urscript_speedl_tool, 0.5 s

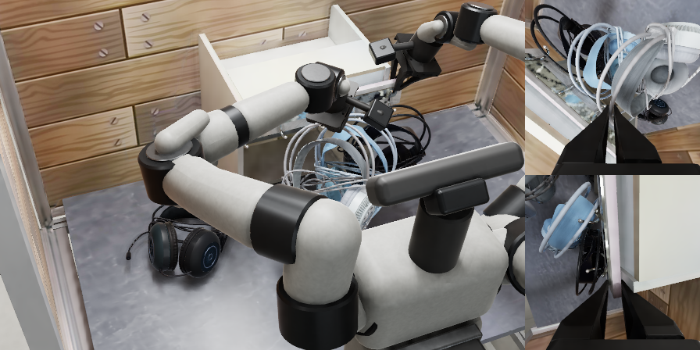R 278 861 1130, -33 93 15, -28 -24 93, 19. L 135 862 995, 10 95 31, -42 32 -85, 7. Camera 1235, 0 71 71, 100 0 0

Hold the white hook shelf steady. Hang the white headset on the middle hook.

speedl(in_tool([0.000, 0.000, 0.000, 0.00, 0.00, 0.00]), a=5) # right
rq_move(230) # right
speedl(in_tool([-0.009, -0.016, 0.010, 0.01, 0.00, -0.04]), a=5) # left
rq_move(255) # left
